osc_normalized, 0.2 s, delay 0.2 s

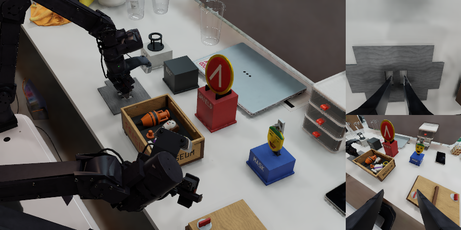R 222 -282 199, 77 37 -53, 43 -90 -1, 67. L 360 223 15, 17 -4 -98, -11 -99 2, 26. Camera -118 -784 890, 41 63 -66, 84 -55 0

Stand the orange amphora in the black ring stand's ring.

[0.000, 0.000, 0.000, 0.000, 0.000, 0.000, -0.58, -0.062, -0.014, 0.146, 0.011, 0.046, 0.022, 0.39]
